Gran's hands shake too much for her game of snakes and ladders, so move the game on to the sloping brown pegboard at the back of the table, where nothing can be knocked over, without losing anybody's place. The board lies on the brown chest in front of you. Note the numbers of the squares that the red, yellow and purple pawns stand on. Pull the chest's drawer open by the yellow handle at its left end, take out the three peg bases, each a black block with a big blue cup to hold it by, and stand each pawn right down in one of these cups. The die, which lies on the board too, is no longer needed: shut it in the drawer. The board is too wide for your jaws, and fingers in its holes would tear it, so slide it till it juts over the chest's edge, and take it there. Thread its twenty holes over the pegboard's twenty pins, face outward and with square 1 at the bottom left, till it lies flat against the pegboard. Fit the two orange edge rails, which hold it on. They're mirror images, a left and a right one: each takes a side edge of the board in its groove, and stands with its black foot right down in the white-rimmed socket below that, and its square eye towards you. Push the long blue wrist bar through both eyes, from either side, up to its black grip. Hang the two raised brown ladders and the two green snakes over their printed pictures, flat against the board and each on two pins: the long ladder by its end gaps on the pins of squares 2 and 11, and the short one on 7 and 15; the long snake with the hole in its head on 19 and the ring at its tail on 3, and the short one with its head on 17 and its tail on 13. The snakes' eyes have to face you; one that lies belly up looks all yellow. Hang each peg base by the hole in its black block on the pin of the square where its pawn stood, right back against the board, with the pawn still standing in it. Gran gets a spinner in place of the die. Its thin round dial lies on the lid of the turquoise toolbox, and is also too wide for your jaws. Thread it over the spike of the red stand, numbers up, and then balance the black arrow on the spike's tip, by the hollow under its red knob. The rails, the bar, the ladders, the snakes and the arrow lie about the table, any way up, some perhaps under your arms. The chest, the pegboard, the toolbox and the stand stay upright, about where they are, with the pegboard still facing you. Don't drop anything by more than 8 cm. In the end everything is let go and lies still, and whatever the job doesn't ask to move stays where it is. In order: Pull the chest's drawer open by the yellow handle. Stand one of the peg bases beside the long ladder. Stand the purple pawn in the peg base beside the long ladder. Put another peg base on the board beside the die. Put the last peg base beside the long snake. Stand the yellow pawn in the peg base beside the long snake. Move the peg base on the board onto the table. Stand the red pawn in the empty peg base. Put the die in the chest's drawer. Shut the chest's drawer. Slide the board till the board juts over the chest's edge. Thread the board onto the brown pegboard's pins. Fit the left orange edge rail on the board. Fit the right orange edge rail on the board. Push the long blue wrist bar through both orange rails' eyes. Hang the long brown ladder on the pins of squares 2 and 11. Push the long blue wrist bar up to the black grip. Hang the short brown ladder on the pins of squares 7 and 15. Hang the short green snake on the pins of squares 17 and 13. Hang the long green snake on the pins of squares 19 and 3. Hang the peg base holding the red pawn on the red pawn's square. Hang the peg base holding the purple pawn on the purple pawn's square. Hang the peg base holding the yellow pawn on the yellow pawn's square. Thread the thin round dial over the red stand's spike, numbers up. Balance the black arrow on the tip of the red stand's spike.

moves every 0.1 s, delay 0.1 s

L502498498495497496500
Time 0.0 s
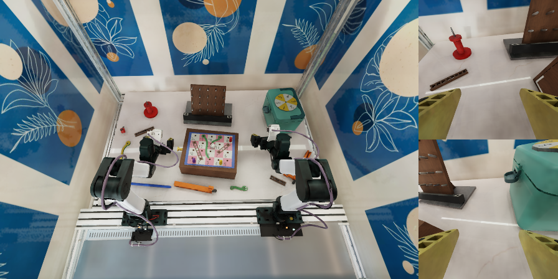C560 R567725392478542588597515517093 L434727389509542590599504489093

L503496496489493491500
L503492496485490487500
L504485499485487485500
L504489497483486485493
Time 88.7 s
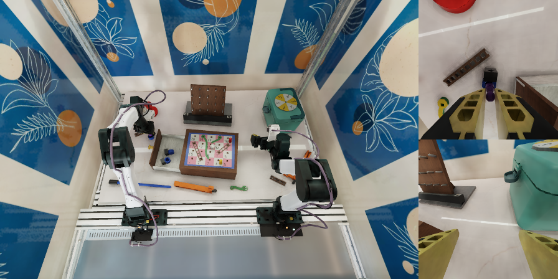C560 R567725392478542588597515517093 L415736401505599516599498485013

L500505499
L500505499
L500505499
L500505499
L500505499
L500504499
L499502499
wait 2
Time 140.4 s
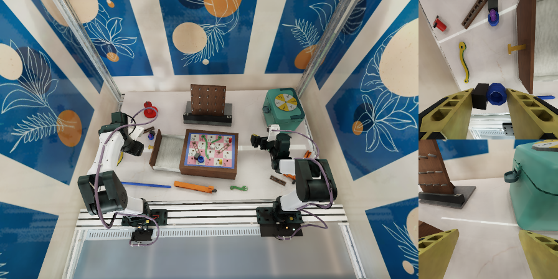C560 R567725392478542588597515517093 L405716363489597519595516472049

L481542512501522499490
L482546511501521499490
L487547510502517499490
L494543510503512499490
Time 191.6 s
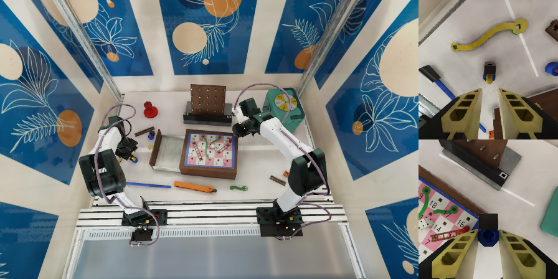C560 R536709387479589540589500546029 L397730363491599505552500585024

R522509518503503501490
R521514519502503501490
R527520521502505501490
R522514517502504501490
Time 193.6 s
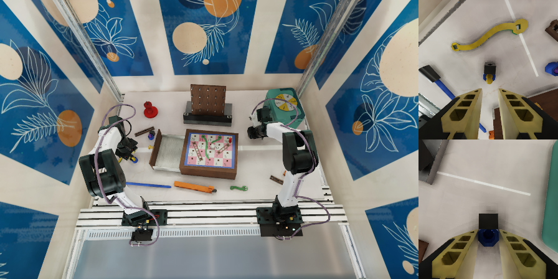C560 R560743403489589545597500524029 L397730363491599505552500585024

R501506502502498501490
R502507501502498501490
R502508501
R502505501
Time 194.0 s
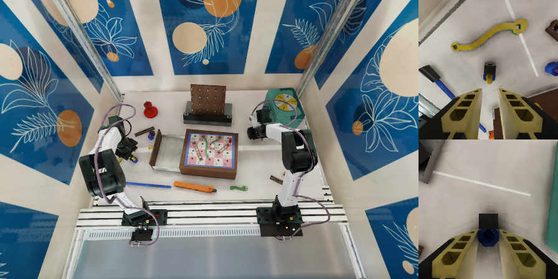C560 R560745404489588546597500524029 L397730363491599505552500585024

R502504500
R502504498
R502504497
R502504497
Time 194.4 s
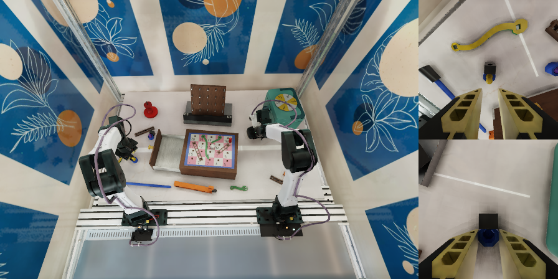C560 R560745405489587547597500524029 L397730363491599505552500585024

R502504496
R502504496
R502504496
R502504496
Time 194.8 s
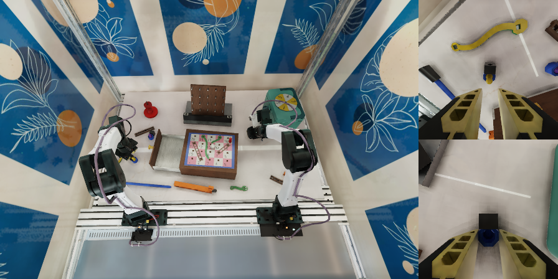C560 R560745405488587548597500524029 L397730363491599505552500585024

R502504496
R502504496
R502504496
R502504496
R502504497
R501504499
R501504499498499499530
R501504499498499499530
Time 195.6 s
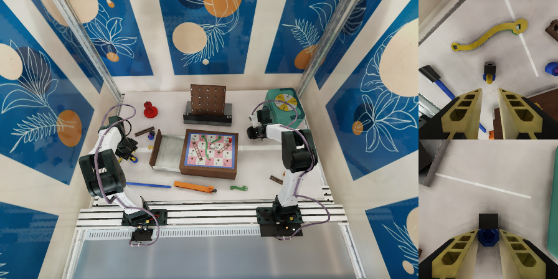C560 R560745405487587548597501525030 L397730363491599505552500585024

R501503499498499499525
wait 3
R502489494
R503477489
R501460481
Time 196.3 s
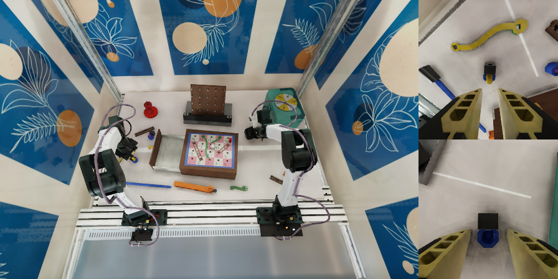C560 R560746405487587547597500525057 L397730363491599505552500585024

R499442474498499499500
R487428471497496498495
R476424469495494497495
R464427468493493496492
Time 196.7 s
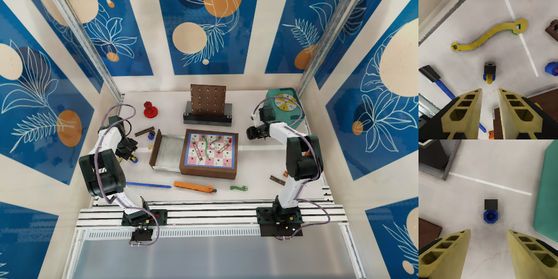C560 R559734398487590543596501527054 L397730363491599505552500585024

R460433462490492495494
R462438457487494494492
R465440455486495493494
R465441455486496492495
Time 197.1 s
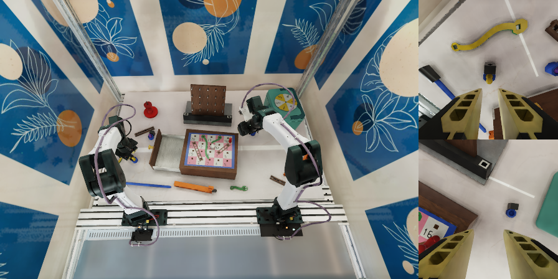C560 R545718393484592535592501540045 L397730363491599505552500585024

R465448453484496491500
R471472457483498491500
R481492462484500490500
R491503467486501490500
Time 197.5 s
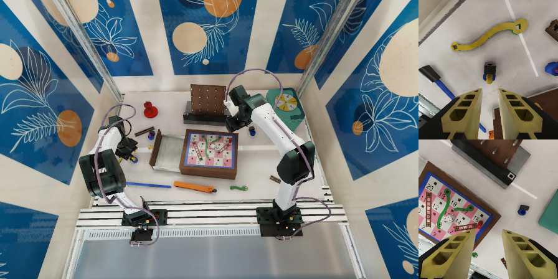C560 R527699385483595527587502550040 L397730363491599505552500585024

R497501476490502492500
R501499485495503495500
R504500491498504496500
R505502494499504497500
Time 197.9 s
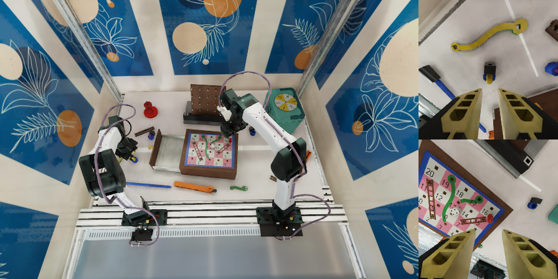C560 R523702378488598514585503552040 L397730363491599505552500585024

R505505495500504497500
R504507495500503497500
R504507496500503497500
R501504500502503499500
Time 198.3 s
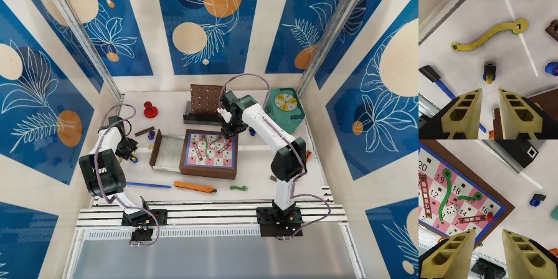C560 R524705376491599511586502551040 L397730363491599505552500585024

R501502501503503499500
R501500501503503499500
R501496500503503499500
R501495500503503499500
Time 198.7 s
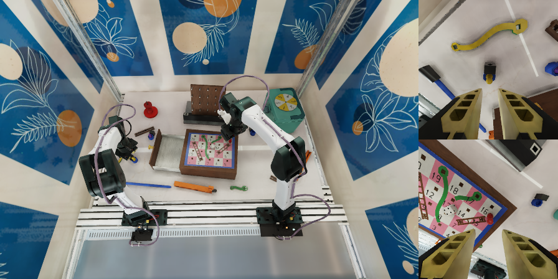C560 R524707377491599511586502551040 L397730363491599505552500585024

R502495500503503499500
R502495499503503499500
R502495499502503499500
R502495499502503499500
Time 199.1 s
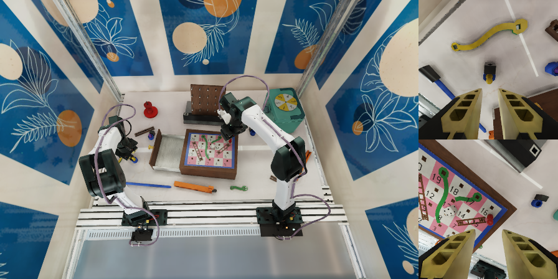C560 R524707377490599511586502551040 L397730363491599505552500585024

R502494499502503499500
R502494499502503499500
R502494499502503499500
R502494499502503499500
R502494499502503499500
R502494499502503499500
R501494499
